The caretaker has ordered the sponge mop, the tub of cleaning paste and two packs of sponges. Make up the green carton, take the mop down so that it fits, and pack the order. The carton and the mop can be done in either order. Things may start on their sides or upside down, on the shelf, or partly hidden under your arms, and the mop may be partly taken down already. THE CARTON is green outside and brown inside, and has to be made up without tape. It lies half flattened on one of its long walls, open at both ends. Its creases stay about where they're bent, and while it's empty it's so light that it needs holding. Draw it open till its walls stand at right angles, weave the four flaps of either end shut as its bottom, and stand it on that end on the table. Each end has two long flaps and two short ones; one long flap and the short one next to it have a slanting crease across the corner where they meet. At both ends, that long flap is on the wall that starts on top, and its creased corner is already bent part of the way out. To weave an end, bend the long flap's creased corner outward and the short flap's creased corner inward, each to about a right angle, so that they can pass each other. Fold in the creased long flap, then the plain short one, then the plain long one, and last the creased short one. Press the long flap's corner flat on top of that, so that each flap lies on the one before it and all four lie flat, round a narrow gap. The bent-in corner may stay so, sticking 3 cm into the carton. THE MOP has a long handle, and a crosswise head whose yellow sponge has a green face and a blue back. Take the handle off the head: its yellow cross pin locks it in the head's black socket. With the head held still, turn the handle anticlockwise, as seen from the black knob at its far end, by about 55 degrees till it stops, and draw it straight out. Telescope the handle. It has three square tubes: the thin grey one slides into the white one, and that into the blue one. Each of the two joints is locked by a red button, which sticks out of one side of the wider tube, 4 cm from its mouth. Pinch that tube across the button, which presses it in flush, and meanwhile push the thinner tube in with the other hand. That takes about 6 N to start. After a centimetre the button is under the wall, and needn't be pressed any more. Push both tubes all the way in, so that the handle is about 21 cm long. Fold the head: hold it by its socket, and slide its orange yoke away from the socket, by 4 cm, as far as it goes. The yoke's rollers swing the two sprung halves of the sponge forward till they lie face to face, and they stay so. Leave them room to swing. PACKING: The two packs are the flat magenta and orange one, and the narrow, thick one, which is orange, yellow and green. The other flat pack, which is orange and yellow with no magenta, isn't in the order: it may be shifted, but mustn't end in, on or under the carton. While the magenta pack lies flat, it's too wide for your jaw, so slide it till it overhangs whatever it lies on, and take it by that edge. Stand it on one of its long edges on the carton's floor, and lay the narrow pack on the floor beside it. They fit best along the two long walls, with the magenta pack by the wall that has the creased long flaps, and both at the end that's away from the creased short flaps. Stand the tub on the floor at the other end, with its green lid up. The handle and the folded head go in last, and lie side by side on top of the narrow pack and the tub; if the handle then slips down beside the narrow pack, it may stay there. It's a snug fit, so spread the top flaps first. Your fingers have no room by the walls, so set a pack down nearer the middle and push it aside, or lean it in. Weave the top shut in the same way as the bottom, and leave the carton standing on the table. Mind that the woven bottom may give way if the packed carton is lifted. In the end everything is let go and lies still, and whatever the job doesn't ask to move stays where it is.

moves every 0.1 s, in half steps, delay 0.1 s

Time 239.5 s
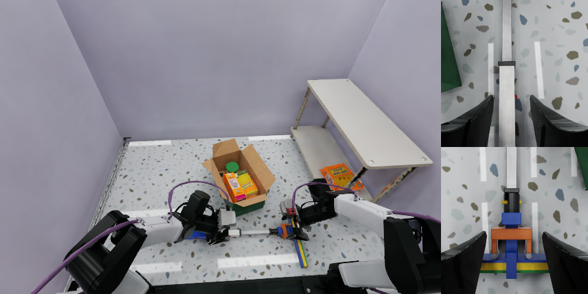C547 R559696325425566496496501600069 L508697321584555503505497400047

R502536492 L507522512
R502532492 L507518512
R502526492 L507514510
R502520492 L507508510
R503518490 L505506510
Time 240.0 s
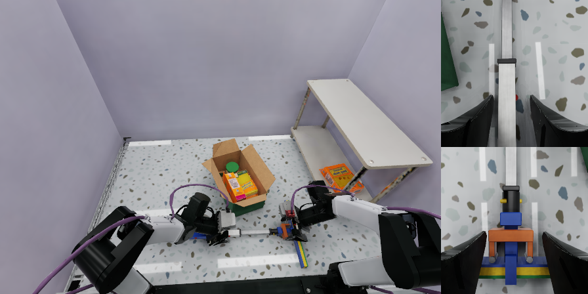C547 R559699325425566497496500600069 L508699321584554503505498400047

R503518488 L505506508
R503518488494502500500 L503506508
R503516488494502500500 L504506506
R502508494 L504502506
R500504496 L502500504
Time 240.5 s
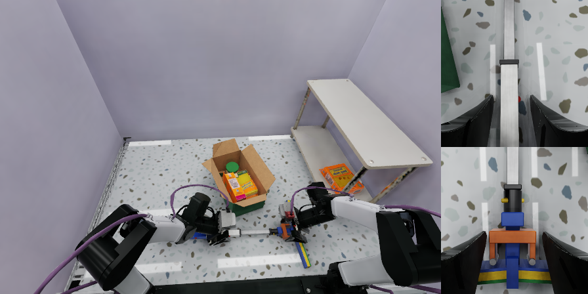C547 R559700325425566496496501600069 L509700322584554504505498400047

hold
hold
hold
hold
hold
R500500498498500500460 L500500500500500500460
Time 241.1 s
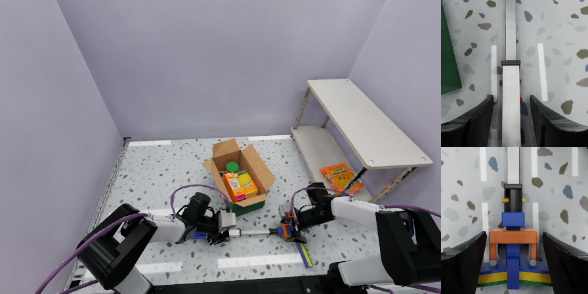C547 R559701324425566496496501600069 L509700322585553504505499400047

R500500498498500500460 L500500500500500500460
R500500498500500498460 L500500500498500500464
R502500500500500498460 L500500498498500500481
R502500500500500498460 L500500498498500502481
R502500502500500498460 L500500498498500502481
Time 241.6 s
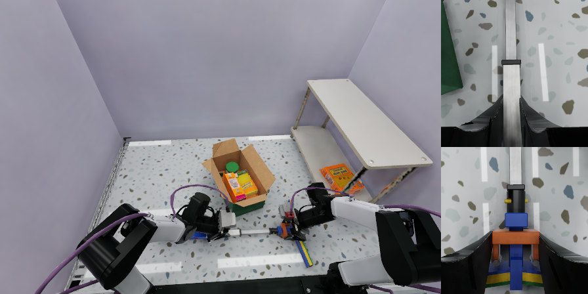C547 R559701324425566496496502600052 L509700323584553504505500400019

R502476500 L500476498
R502452500 L500452498
R496452494 L483452489
R488456495 L467456488
R482468495 L451470485
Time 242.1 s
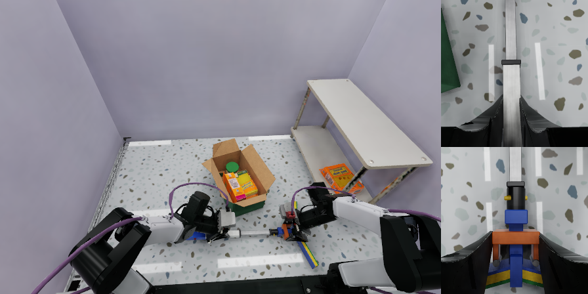C547 R558697322425566495496503600052 L507696321584554503505498400019

R481480489 L441484478
R487488491 L455492481
R491494489 L457494479
R493496490 L461496482
R491496489 L457498479
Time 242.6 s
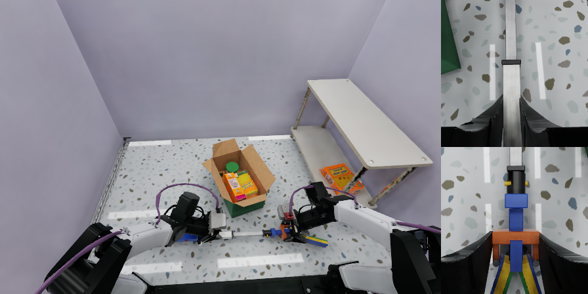C547 R555695320425566494496503600052 L500694318584553503505498400019

R492494496 L469496484
R492494498 L475496486
R492494500 L481494489
R490494497504498502490 L477494489
R490492497 L479494489
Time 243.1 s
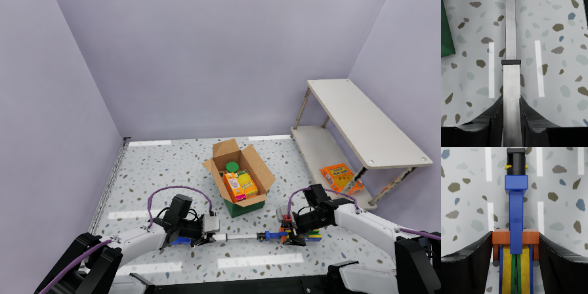C547 R555695318426567494496504600052 L495695316584554503505498400019

R492492498 L479494489502498498490
R494494498 L477496487
R496496498 L479498487
L483500491
R504502502 L486502493
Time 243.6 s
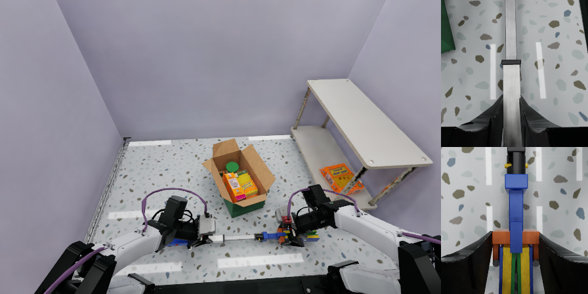C547 R552694317424565494494503600052 L493694315585552504505499400019

R506502504502502494490 L488502493
R506502504502500494490 L490502493
R506502502502500494490 L490502493
R508502504504500494490 L490502493
R506502504 L492502496
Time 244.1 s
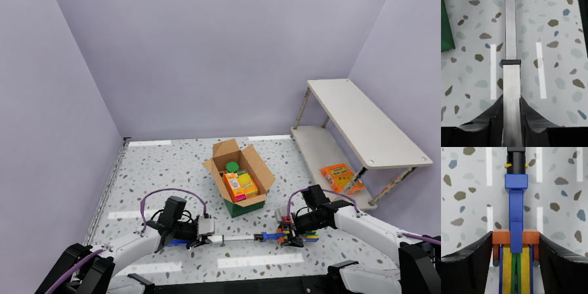C547 R552694317424564493494503600052 L492693314585552504505499400019

R508502504 L494504498
R508504504 L494506498
R508506502 L494506498
R508506502 L496506498
R508506502 L496506498
R508506502 L496506498
R508506502 L496506498
R508506502 L496506498
R508506502 L496506498
R506506504510502495490 L498506498484500503490
R504506504520502497490 L500506498468500502490
R504506504530502498490 L500506498454500501490
